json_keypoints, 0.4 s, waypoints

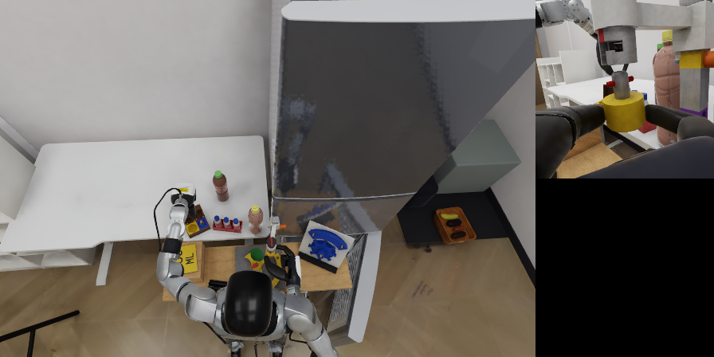R 241 -55 129, 55 83 10, 84 -54 -9, 37, tips -19 95 190, -19 147 197, -18 100 111, -38 101 108, -57 105 101. L 428 279 141, 5 -16 -99, 98 18 3, 51, tips 10 90 194, 11 156 199, 12 102 112, 31 108 109, 50 113 101. Camera -126 -32 1278, 53 0 -85, 4 -100 2
{"right": {"points": [175.2, -154.9, 117.4, 217.1, -39.8, 132.0, 265.0, -70.8, 126.9], "thumb": [-18.6, 95.3, 190.2], "index": [-19.3, 146.6, 197.2], "middle": [-18.3, 100.5, 110.9], "ring": [-37.6, 101.5, 107.5], "little": [-56.8, 105.3, 101.4]}, "left": {"points": [421.5, 298.1, 258.9, 463.0, 285.9, 141.5, 393.1, 272.8, 139.7], "thumb": [10.0, 89.5, 194.2], "index": [11.3, 155.8, 198.6], "middle": [12.3, 102.1, 112.1], "ring": [31.4, 107.9, 109.2], "little": [49.6, 113.3, 101.3]}}

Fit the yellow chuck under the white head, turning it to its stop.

{"right": {"points": [172.6, -157.1, 114.9, 230.7, -52.2, 125.8, 247.3, -63.1, 123.9], "thumb": [-18.6, 95.0, 190.3], "middle": [-18.3, 100.5, 111.0], "little": [-56.8, 105.4, 101.3]}, "left": {"points": [422.2, 338.3, 247.5, 469.1, 324.0, 130.9, 393.6, 298.3, 131.0], "thumb": [10.0, 90.1, 194.0], "index": [11.3, 155.2, 198.5], "little": [49.6, 113.3, 101.2]}}
